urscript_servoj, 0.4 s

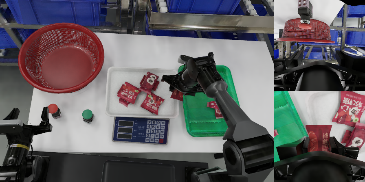R joints 17 95 -70 0 65 28, 310 -202 158, 11 1 -99, 19 98 3, 38. L joints 3 0 3 6 21 -9, 174 320 149, 95 12 -30, -14 99 -5, 86. Camera -26 4 857, 41 -6 -91, 7 -99 10
servoj([0.2994, 1.6588, -1.2254, 0.0010, 1.1421, 0.4842]) # right
rq_move(142) # right
servoj([0.0457, -0.0008, 0.0452, 0.1001, 0.3656, -0.1503]) # left
rq_move(0) # left

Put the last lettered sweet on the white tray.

servoj([0.5037, 1.6730, -1.2274, 0.0049, 1.1392, 0.8314]) # right
rq_move(158) # right
